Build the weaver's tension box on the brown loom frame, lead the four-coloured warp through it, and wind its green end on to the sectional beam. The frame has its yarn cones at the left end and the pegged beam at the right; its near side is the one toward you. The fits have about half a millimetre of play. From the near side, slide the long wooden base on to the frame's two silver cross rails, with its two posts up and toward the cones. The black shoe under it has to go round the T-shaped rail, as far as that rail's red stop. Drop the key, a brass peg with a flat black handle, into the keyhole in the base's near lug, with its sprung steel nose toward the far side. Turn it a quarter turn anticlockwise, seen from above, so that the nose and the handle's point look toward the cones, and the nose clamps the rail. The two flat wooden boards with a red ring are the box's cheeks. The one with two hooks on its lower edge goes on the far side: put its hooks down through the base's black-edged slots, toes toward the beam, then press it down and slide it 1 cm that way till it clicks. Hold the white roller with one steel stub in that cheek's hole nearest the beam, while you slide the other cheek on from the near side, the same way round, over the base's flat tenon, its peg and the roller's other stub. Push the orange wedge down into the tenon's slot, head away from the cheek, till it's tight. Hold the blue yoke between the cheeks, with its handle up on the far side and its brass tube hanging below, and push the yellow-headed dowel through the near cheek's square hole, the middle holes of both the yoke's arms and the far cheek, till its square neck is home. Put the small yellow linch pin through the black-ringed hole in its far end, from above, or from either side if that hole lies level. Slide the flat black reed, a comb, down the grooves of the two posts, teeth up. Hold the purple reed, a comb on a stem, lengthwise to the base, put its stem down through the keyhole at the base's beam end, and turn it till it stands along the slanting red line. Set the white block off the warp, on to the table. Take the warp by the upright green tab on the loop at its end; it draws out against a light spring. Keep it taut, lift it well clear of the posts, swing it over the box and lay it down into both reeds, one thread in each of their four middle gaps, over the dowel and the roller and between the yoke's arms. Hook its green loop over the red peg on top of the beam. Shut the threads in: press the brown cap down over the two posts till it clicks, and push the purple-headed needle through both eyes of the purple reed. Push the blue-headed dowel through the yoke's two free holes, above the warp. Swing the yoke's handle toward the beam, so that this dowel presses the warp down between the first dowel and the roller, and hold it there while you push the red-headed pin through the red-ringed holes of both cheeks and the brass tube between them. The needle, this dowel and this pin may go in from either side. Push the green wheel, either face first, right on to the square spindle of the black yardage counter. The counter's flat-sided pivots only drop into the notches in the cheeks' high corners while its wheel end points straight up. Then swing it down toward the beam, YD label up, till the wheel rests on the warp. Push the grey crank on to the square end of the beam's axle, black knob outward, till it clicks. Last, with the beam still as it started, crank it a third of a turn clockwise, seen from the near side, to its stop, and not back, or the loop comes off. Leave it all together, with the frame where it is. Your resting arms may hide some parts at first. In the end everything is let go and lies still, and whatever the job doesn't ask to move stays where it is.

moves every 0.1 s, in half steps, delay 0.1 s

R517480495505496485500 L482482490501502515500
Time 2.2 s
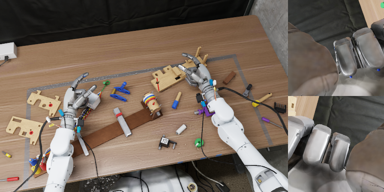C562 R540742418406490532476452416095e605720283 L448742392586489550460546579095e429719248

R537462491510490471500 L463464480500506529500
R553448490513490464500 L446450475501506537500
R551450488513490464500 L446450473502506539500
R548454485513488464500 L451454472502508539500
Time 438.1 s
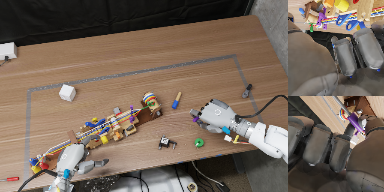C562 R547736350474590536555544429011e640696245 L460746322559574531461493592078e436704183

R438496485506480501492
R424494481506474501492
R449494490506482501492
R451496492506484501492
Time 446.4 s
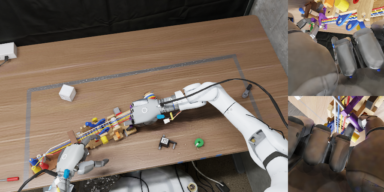C562 R487758354456588515589545498010e598704311 L460746322559574531461493592078e436704183

R502500509
R501500506
R501500504
hold
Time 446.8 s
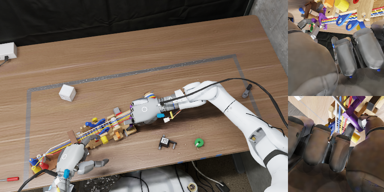C562 R488758355456588515589545498010e598703312 L460746322559574531461493592078e436704183

hold
R502500502502498502492
R504500503502494502492
R503498505500492500492
R503498505500490500492
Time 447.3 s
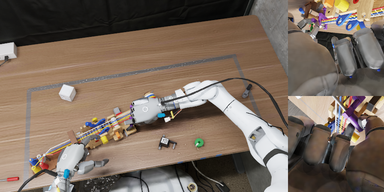C562 R488758355454588514589546502010e597702313 L460746322559574531461493592078e436704183

hold
hold
hold
hold
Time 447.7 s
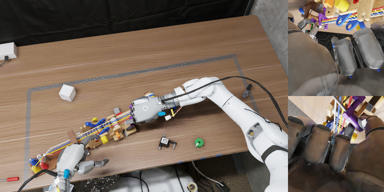C562 R488758356454588513589546504010e596700315 L460746322559574531461493592078e436704183

hold
R500500502500500500514
R500500500500500500511
R502498500500500500518
R503498496500500500513
R505496497500500500506
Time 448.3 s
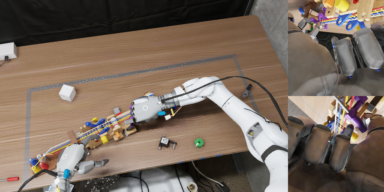C562 R488757356454588513589546504027e596700315 L460746322559574531461493592078e436704183

R503494495
R503498495
R501500494
R501502494
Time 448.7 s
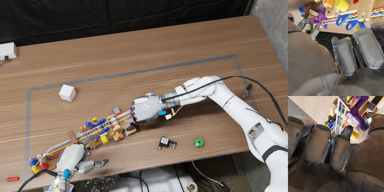C562 R489756356454588514589546504028e596700315 L460746322559574531461493592078e436704183

R501502496
R501502496
R501502496
R501500496
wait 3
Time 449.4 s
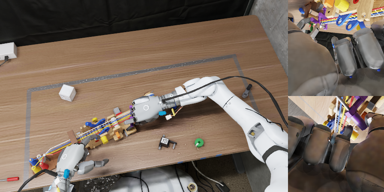C562 R489756356454588513589546504028e598700314 L460746322559574531461493592078e436704183

hold
R517474495500502498500
R532446492501504496500
R549446508506510491512
R559460520507518487512
R565468521507520485506
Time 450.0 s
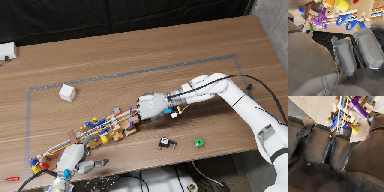C562 R497747356460590517591541498038e606698311 L460746322559574531461493592078e436704183

R566486528507518485500e558470485
R564498537505516487500e548464493
R567510540505514485500
R545506528504510489500
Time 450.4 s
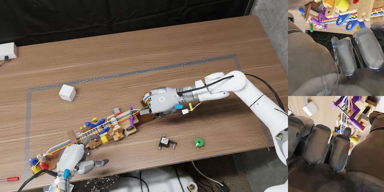C562 R510746362472593524594532488038e615694308 L460746322559574531461493592078e436704183

R541510529502510490500
R548516536502512490500
R560522545502514488500
R544514533502510492500
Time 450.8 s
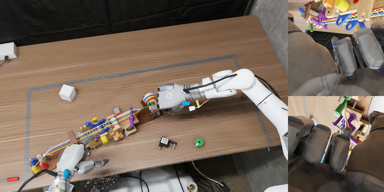C562 R520748369480594527595525482038e618691307 L460746322559574531461493592078e436704183

R540522533502510490500
R543530539502512488500
R550536545503514486500
R537526530502510490500
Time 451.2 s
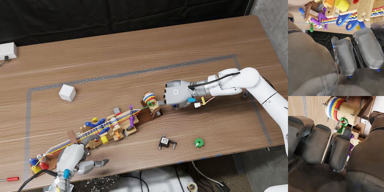C562 R528754376490595530595518474038e619690307 L460746322559574531461493592078e436704183

R529536526500512490500
R529546528500514488500
R527550526500512488500
R521540518500510490500
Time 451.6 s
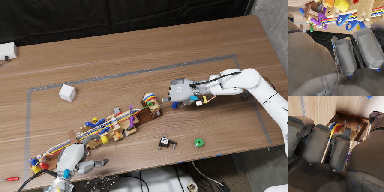C562 R534761381499595531594511467038e619691307 L460746322559574531461493592078e436704183

R510524510499506494500
R503522505
R501526504500502498500
R499524506
